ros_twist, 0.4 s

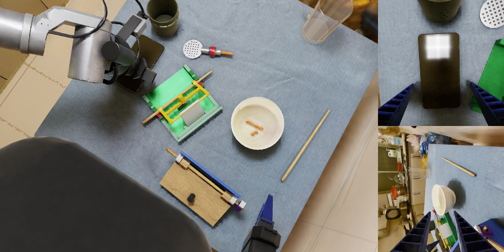R 218 -226 161, 88 7 -47, -45 -18 -87, 42. L 360 234 39, 32 0 -95, 1 -100 0, 102. Camera 167 -56 904, 14 9 -99, 52 -85 0

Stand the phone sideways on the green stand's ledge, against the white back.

right_twist: {linear: {x: 0.000, y: 0.000, z: 0.000}, angular: {x: 0.00, y: 0.00, z: 0.00}}
right_gripper: {position: 0.042}
left_twist: {linear: {x: 0.016, y: 0.003, z: -0.036}, angular: {x: 0.00, y: 0.00, z: 0.00}}
left_gripper: {position: 0.103}
